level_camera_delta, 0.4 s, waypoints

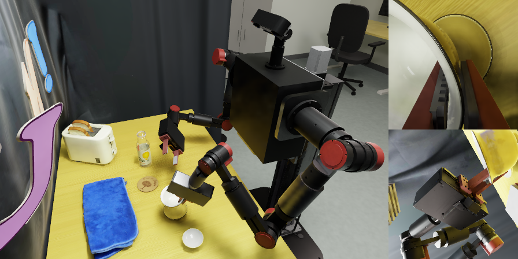R -95 660 772, 0 17 -98, 47 87 15, 70. L -46 750 630, -28 90 34, 91 36 -20, 7. Base. Head 0 57. Camera 847, 0 56 83, 100 0 0

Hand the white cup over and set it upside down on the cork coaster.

R513518457500500500501 L501481501542472485496 B500500500 E500499
